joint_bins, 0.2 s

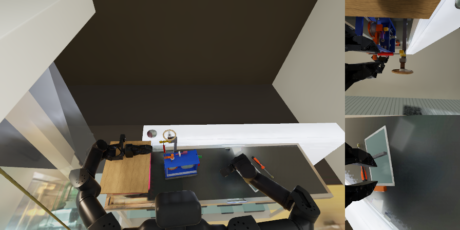R joints -80 -84 94 -119 36 22 76, 437 -483 93, 29 -42 -86, 91 39 12, 35. L joints -73 42 -70 -44 119 80 -44, 520 130 210, 10 -99 -5, 3 -5 100, 23. Camera -85 24 1179, 68 -4 -73, -3 -100 2

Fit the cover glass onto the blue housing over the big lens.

142 121 142 129 172 132 122 85 128 128 128 128 128 128 128 57
